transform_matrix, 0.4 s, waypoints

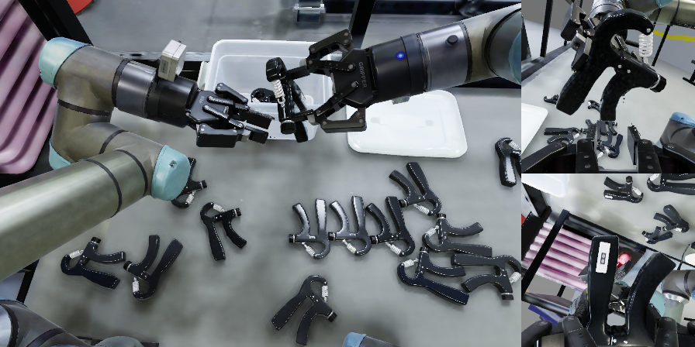R 399 -19 406, -3 93 -37, -93 -16 -34, 61. L 379 26 353, -15 -95 -27, -96 7 26, 35. Camera 75 1 765, 47 5 -88, 5 -100 -2
right matrix: 0.377 -0.926 -0.028 0.399 -0.330 -0.162 0.930 -0.019 -0.865 -0.341 -0.367 0.406; gripper: 0.061
left matrix: 0.231 -0.962 -0.147 0.379 -0.294 0.075 -0.953 0.026 0.928 0.263 -0.265 0.353; gripper: 0.035

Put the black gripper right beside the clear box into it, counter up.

right matrix: 0.248 -0.946 -0.209 0.478 -0.653 -0.323 0.685 -0.030 -0.716 -0.033 -0.698 0.342; gripper: 0.021
left matrix: 0.230 -0.962 -0.146 0.378 -0.292 0.075 -0.953 0.026 0.928 0.262 -0.264 0.353
